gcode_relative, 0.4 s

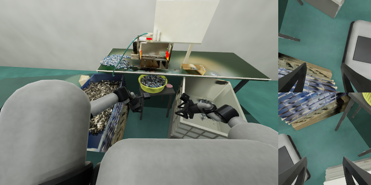R 419 -197 56, 37 59 -72, 84 -54 -1, 56. L 444 56 36, 8 -41 -91, -98 -21 1, 54. Base. Camera 64 58 588, 69 1 -72, 1 -100 0

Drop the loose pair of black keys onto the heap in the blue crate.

T1 G91 G1 X0.0 Y0.0 Z0.0 A0.0 B0.0 C0.0 S55.6
T2 G91 G1 X0.0 Y0.0 Z0.0 A0.0 B0.0 C0.0 S53.7
M100 (base) 18.9 1.0 -0.9
